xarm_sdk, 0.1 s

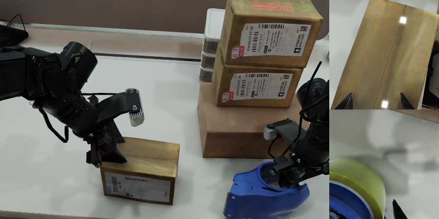R 302 -253 42, 2 10 -99, 43 -90 -8, 38. L 302 99 112, 10 -54 -83, -98 -22 2, 48. Camera -117 10 623, 73 1 -69, 5 -100 3
right.set_servo_cartesian([301.7, -252.7, 42.4, -175.2, -3.3, 25.3])
right.set_gripper_position(365)
left.set_servo_cartesian([302.0, 99.4, 112.3, 178.6, -33.5, -76.7])
left.set_gripper_position(466)

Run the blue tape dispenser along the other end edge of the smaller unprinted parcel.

right.set_servo_cartesian([305.8, -252.3, 30.8, -175.9, -3.7, 25.4])
right.set_gripper_position(0)
left.set_servo_cartesian([290.4, 107.6, 94.6, 175.6, -29.3, -74.6])
left.set_gripper_position(479)
